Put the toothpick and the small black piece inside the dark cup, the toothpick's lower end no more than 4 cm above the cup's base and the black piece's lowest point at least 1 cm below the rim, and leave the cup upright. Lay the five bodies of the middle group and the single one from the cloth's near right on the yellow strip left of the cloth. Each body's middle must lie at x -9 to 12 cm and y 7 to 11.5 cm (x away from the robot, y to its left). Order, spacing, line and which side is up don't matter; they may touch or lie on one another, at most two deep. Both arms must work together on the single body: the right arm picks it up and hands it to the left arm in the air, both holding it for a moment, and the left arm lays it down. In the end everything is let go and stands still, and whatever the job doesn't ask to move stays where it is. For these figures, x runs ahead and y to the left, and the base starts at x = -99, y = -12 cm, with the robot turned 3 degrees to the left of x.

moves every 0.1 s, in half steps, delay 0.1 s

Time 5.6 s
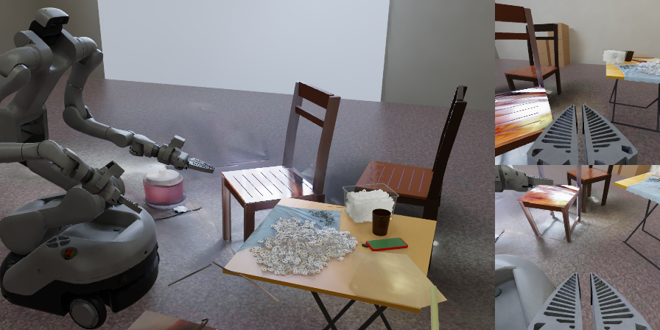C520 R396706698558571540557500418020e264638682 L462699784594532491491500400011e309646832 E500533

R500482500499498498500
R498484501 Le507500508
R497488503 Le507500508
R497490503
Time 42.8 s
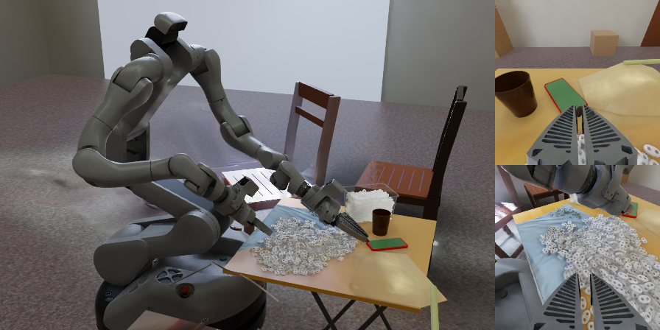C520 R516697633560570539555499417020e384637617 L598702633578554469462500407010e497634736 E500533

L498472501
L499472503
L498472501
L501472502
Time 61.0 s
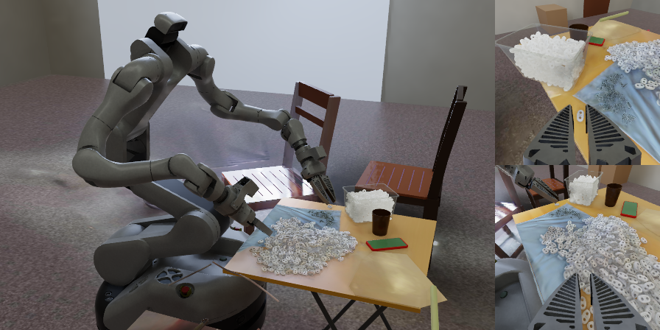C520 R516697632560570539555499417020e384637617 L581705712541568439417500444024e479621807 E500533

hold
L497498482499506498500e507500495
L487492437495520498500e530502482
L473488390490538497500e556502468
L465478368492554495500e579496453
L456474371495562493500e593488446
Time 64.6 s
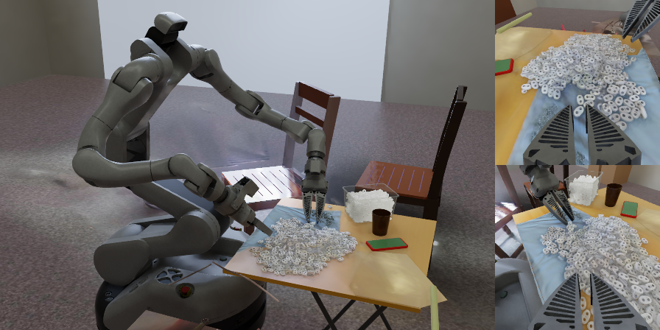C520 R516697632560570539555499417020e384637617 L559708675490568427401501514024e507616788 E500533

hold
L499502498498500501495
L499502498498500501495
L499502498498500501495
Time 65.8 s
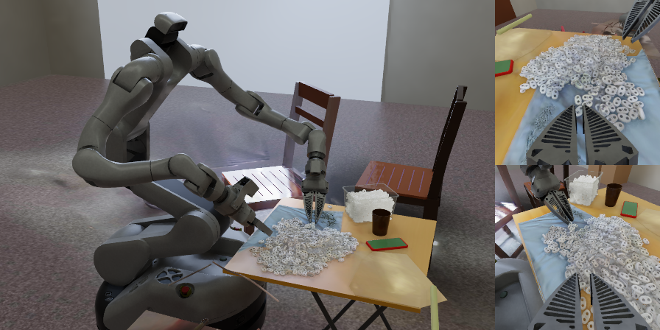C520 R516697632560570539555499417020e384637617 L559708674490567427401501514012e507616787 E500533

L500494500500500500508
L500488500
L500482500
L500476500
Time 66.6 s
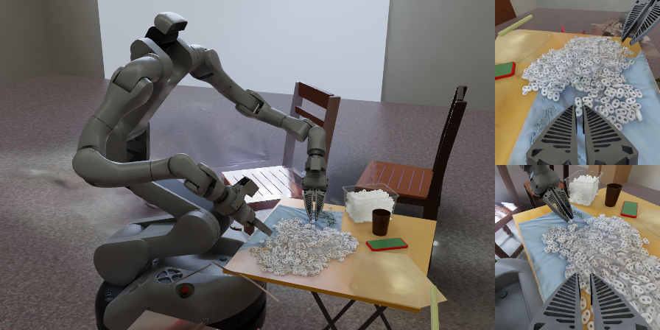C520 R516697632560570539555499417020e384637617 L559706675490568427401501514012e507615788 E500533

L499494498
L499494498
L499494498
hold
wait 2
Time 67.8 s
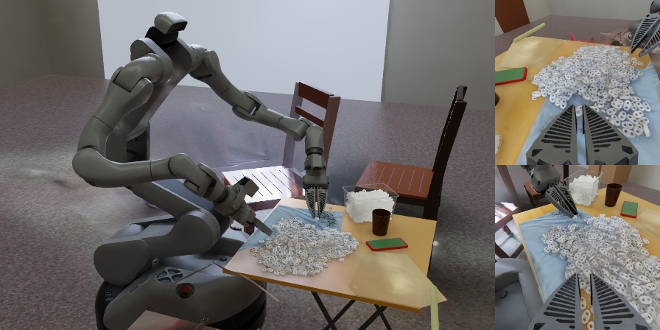C520 R516697632560570539555499417020e384637617 L563700670502562421400501498012e498621791 E500533

L520508535494448507500e394562525
L527522582498442507500e380556528
L525534628505440509500e371544532
L515542659510440509500e373530531
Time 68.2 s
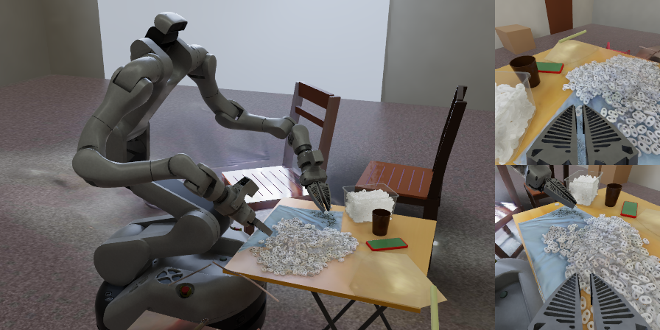C520 R516697632560570539555499417020e384637617 L574699686532560427409499459012e479630796 E500533

L504544668514446508500e384518527
L491540647514460508500e405508521
L487530597510476505500e440502512
L490516542505490502500e472502504
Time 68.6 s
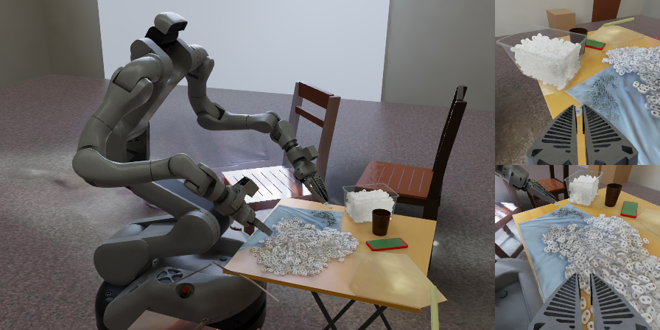C520 R516697632560570539555499417020e384637617 L575705713549567444425500434012e462633801 E500533

L494508513
L501504504
L501504502
L501502504
L501504504
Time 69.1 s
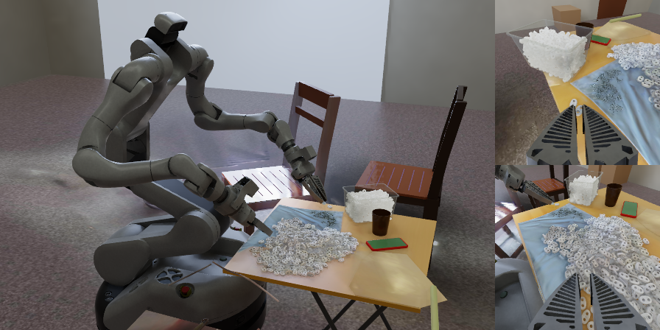C520 R516697632560570539555499417020e384637617 L574706715549567445425500433012e459633801 E500533

hold
hold
hold
L499508498
L499516498
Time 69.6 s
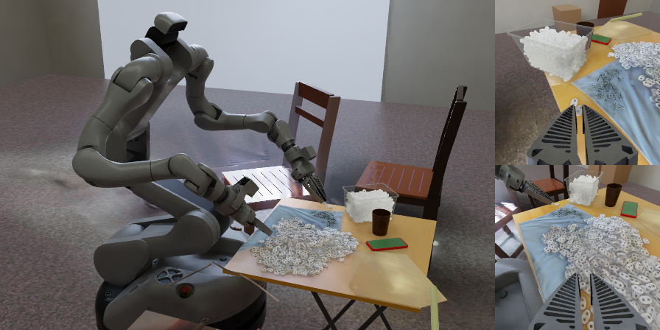C520 R516697632560570539555499417020e384637617 L574706715549567445425500433012e459633801 E500533

L501512497
L504508499
L504502500501498497514
L505500502501498497507
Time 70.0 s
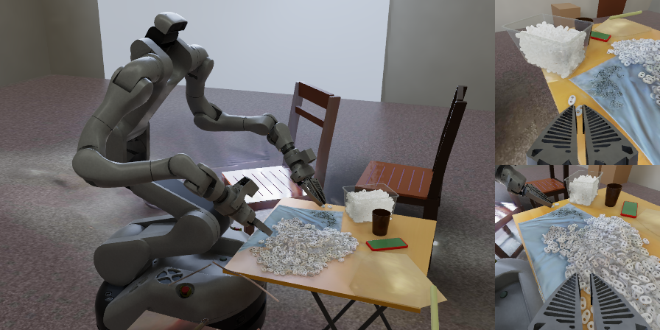C520 R516697632560570539555499417020e384637617 L574709715549567445426500433016e459634800 E500533

hold
hold
hold
hold
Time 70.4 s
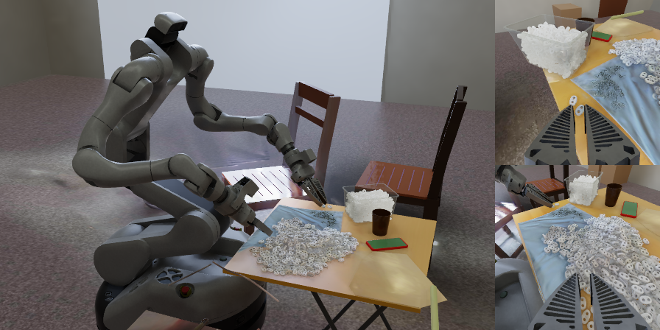C520 R516697632560570539555499417020e384637617 L574709715550567445426501433019e459634800 E500533

hold
L502492499
L500486500
L500478500500500500508
L501472502500500500508
L498478501498500501505
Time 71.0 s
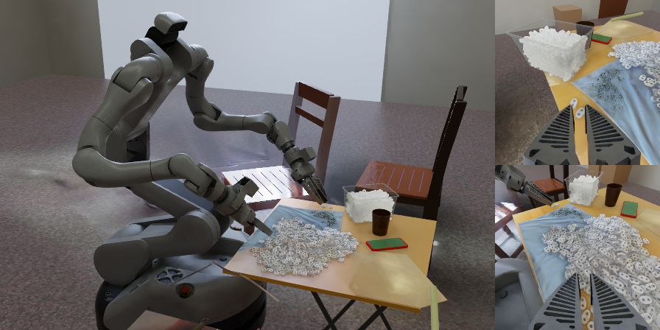C520 R516697632560570539555499417020e384637617 L575705715551567446426502433025e459634801 E500533

L497478499
L495474498
L497476497
L496486495
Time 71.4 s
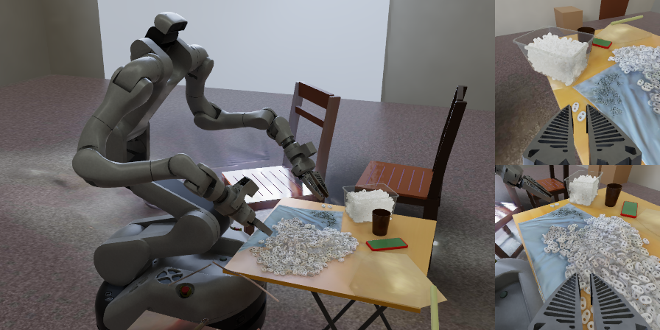C520 R516697632560570539555499417020e384637617 L575701715551567446426501433026e459633801 E500533

L496494495
L497498497
L497498497
L499498496
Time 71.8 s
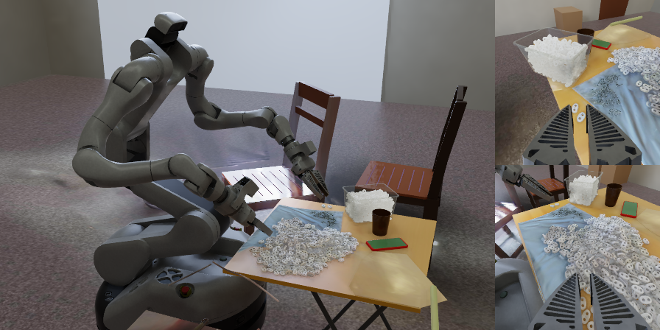C520 R516697632560570539555499417020e384637617 L575700715551567446426501433026e459633801 E500533

hold
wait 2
L501500497e502500499
L502504489500496500500e502504493
L503510475499492498500e503512486
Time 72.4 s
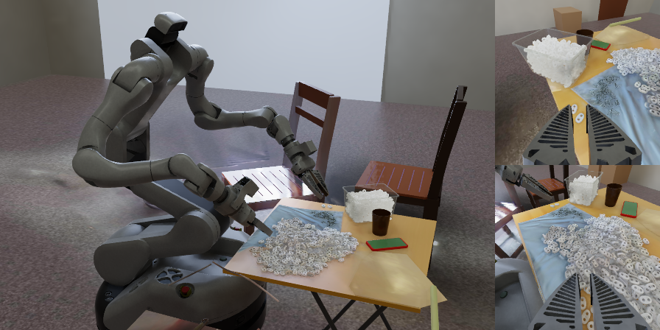C520 R516697632560570539555499417020e384637617 L575700714551567446427501432026e459634800 E500533

L503512458497490499500e502518478
L504512447496488500500e503522469
L505512438495484498500e504526464
L500512432495482498500e502526459
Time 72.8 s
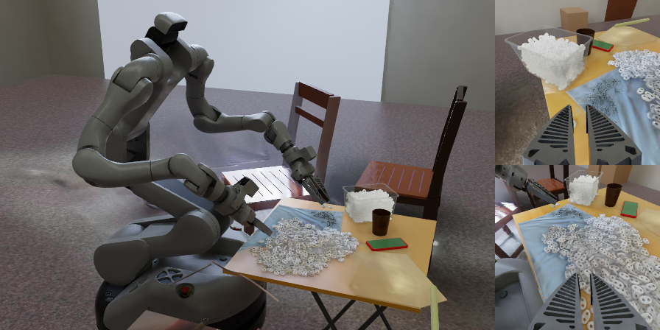C520 R516697632560570539555499417020e384637617 L575704705556566449433500426026e460637796 E500533

L494510427496482500500e502528454
L489506425497482499500e504528449
L482504424498482501500e504526447
L475500424498484501500e503524445
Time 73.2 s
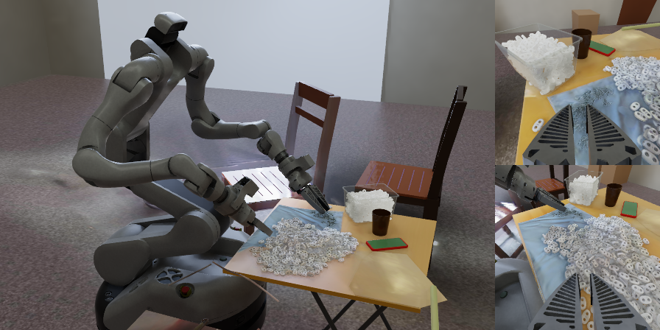C520 R516697632560570539555499417020e384637617 L572707691562565456443499418026e460642787 E500533

L472494427500484500500e503522445
L467490431501486502500e504520447
L465486436501488502500e504516449
L468484444501488502500e502514454
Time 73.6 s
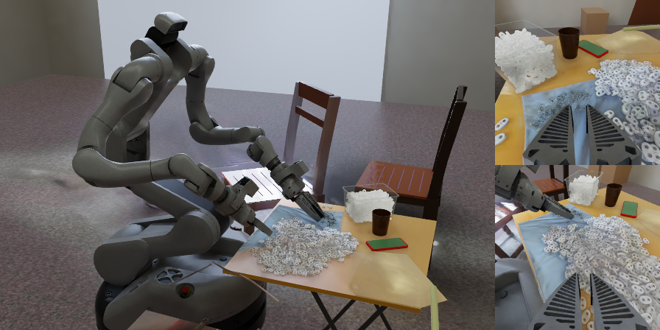C520 R516697632560570539555499417020e384637617 L565706677565567463451499413026e461646777 E500533

L469482452502490499500e502510459
L473484463502494499500e500508466
L479486474500496500500e499506475
L490490485e500504483
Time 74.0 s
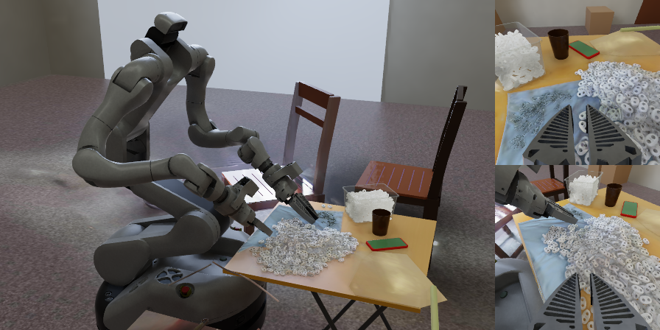C520 R516697632560570539555499417020e384637617 L560704670566567467455500411026e461648771 E500533

L495494491e503502490
L499496496
L501496497
L501496497
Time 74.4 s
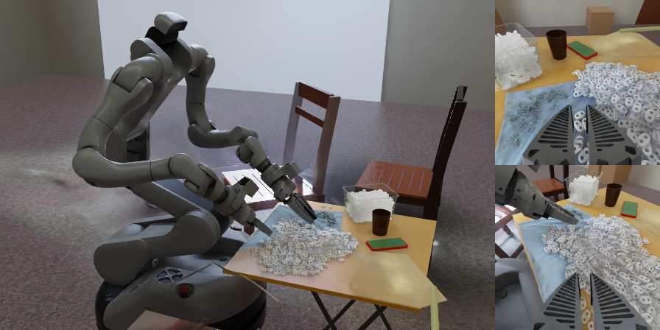C520 R516697632560570539555499417020e384637617 L559703669567567467456500410026e461648769 E500533

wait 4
L502504495501498502500
L503510492
L502516493
L503518497
L504514499
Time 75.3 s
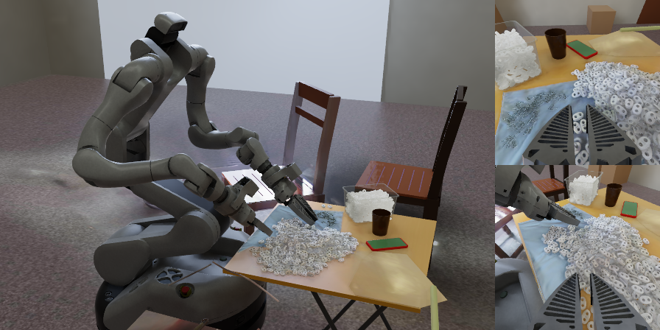C520 R516697632560570539555499417020e384637617 L559705668566568468457500410026e462648768 E500533

L504512500
L505510502
L504508505
L504508505
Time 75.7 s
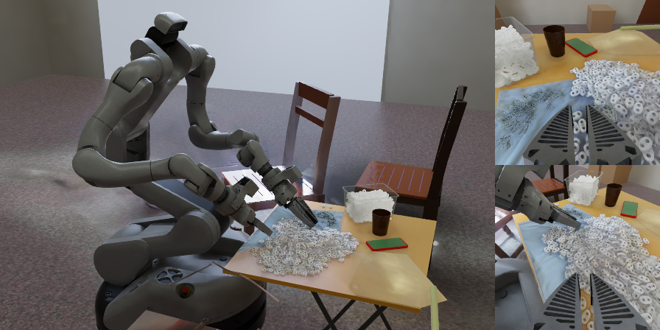C520 R516697632560570539555499417020e384637617 L559707667566568468457499410026e462648767 E500533

L503508503
L501506504
L504504505
L504504505
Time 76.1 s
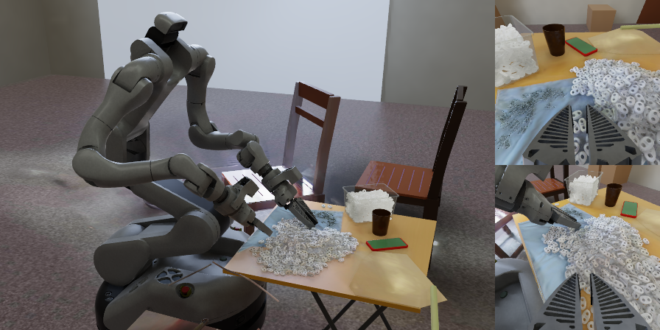C520 R516697632560570539555499417020e384637617 L559708667566568468456499410026e462648768 E500533

L504504505
L504502505501500497495
L501502504502500499495
L499502503502500499495
L498504501502500499495
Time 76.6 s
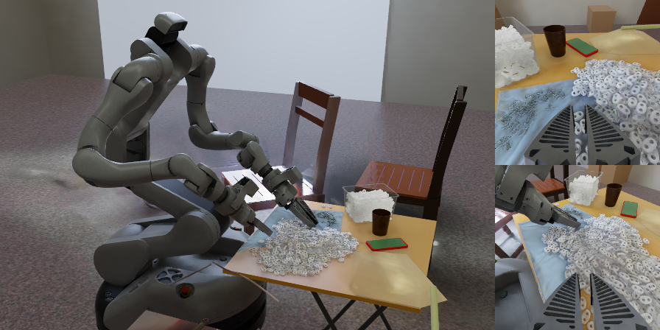C520 R516697632560570539555499417020e384637617 L560708667566568468456500410020e462648768 E500533

L500502500500500500495
L501500502500498500495
L501500502500498500495
L500500500500500500495
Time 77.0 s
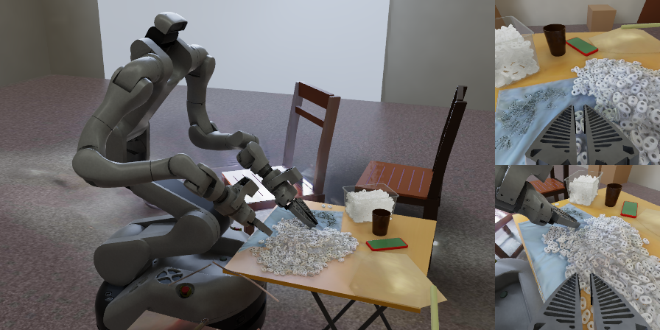C520 R516697632560570539555499417020e384637617 L560708667567568468457501410016e462648768 E500533

L500494500500500500508
L500488500
L500478500
L499472498
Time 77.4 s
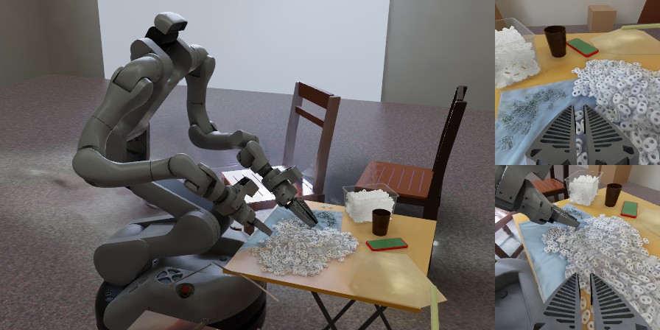C520 R516697632560570539555499417020e384637617 L560706668567567469457501410016e462648767 E500533

L499470496
L499482496
L499492496
L497498497
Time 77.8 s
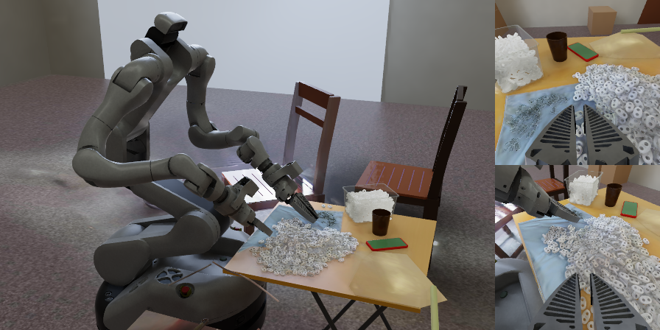C520 R516697632560570539555499417020e384637617 L560703668567567469457501410016e462648767 E500533

L497498497
L497498497
L497500497
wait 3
L503500503e499500503
L509502514498500501500e493500509
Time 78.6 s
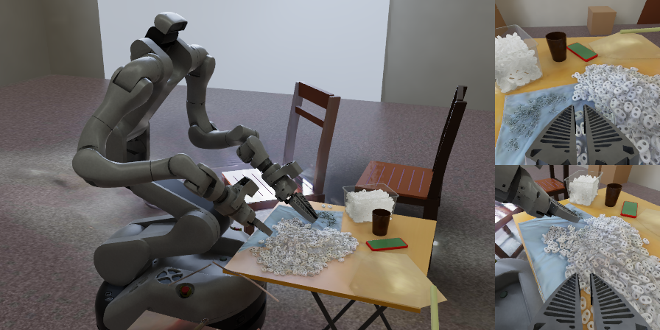C520 R516697632560570539555499417020e384637617 L560703668567568469457501410016e461648767 E500533

L516506530496500500500e484498521
L523512549496502500500e476496533
L525514567e471494541
L527514582497502499500e466492545
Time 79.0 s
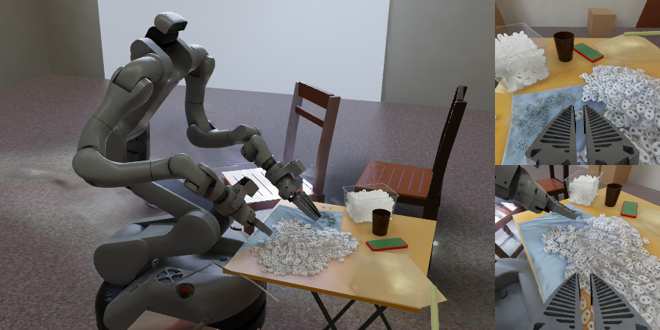C520 R516697632560570539555499417020e384637617 L565703676566566466456497410016e458647772 E500533

L520516593499504498500e459488550
L517514601501506497500e458484552
L508510602502508499500e458482552
L503508604504508499500e459480550
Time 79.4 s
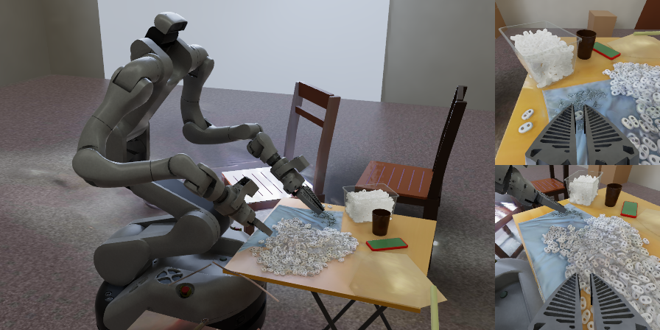C520 R516697632560570539555499417020e384637617 L570705695566565463453496412016e450645781 E500533

L495508600506508500500e459478545
L489506590506508500500e466480541
L488502575504508500500e472480534
L488502558504508500500e479484525
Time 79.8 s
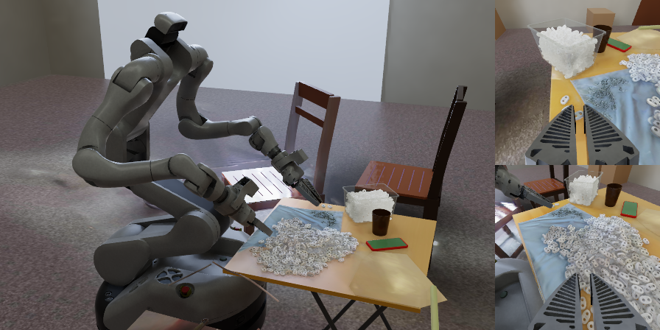C520 R516697632560570539555499417020e384637617 L569706713564566461449499414016e444641789 E500533

L492502535504504500500e489490515
L497502514e496496506
L500500504
hold
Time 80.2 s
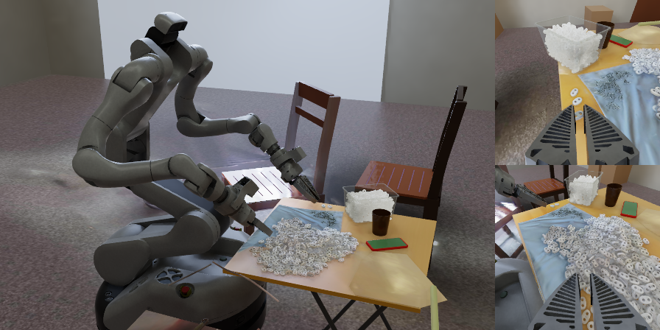C520 R516697632560570539555499417020e384637617 L568706717563567461447500415016e442640791 E500533

hold
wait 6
L500506500
L502510499
L501512497
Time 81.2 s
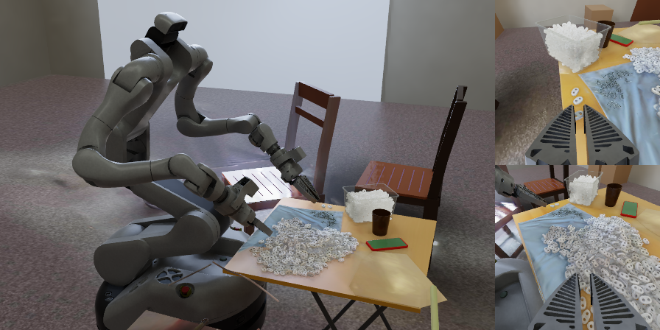C520 R516697632560570539555499417020e384637617 L568707718563567461447500415016e442640791 E500533

L500508496
L501506497
L501506497
L500506496500502500514
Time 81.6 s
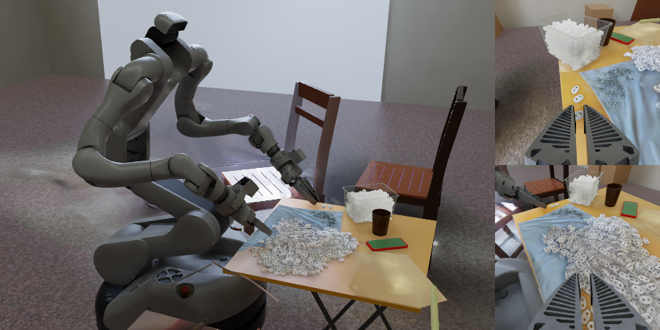C520 R516697632560570539555499417020e384637617 L568708718563567461447500415016e442640791 E500533

L500502496500502500512
L501500497500500500507
hold
hold
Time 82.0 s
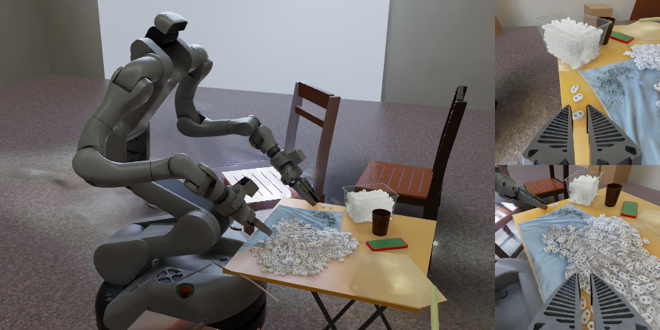C520 R516697632560570539555499417020e384637617 L568708718562568461447500415027e442640791 E500533

hold
L502494499
L500488500
L500482500
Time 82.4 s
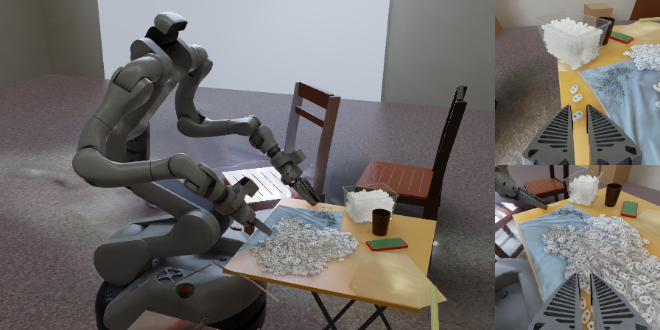C520 R516697632560570539555499417020e384637617 L568708717562568461447500415027e442640791 E500533

L503478501
L502486499
L501492497
hold
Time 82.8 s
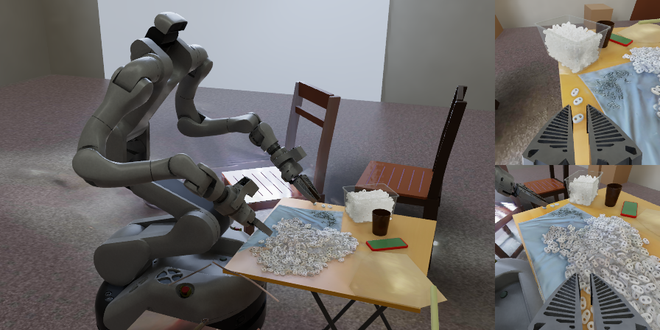C520 R516697632560570539555499417020e384637617 L568705718563568461447501415027e444640792 E500533

hold
L502490461497512497500e519498506
L499474372492538495500e569496512
L480464289489568493500e628488516
L459466285493582494500e665468519
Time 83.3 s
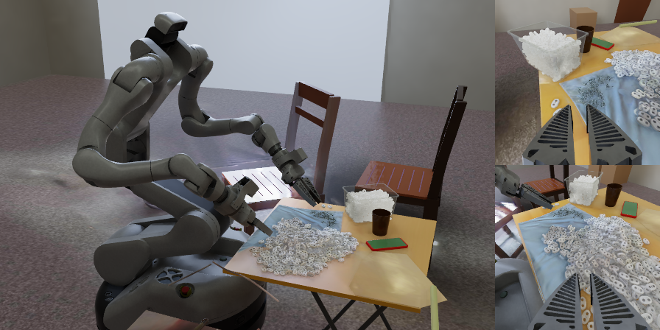C520 R516697633560570539555499417020e384637617 L564703693551564443427497431027e455638793 E500533

L448486346504580494500e668448520
L457506426511566496500e641440517
L482510481512540498500e592452512
L503502501506516498500e543476505
